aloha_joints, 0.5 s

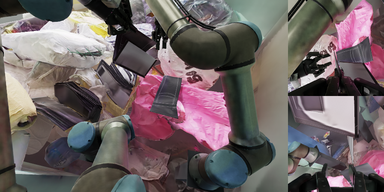R joints -54 -136 -31 -149 110 71, 490 28 437, -75 -12 -65, 42 68 -60, 46. L joints -63 -52 -105 -101 53 -43, 350 126 604, 42 -45 -79, -79 25 -56, 3. Camera -89 -19 867, 52 14 -84, 21 -98 -3
[-1.092, -0.913, -1.834, -1.759, 0.931, -0.753, 0.04, -0.941, -2.381, -0.549, -2.602, 1.918, 1.247, 0.53]

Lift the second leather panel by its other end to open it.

[-1.101, -0.896, -1.833, -1.825, 0.879, -0.668, 0.00, -0.938, -2.357, -0.603, -2.571, 1.921, 1.250, 0.52]
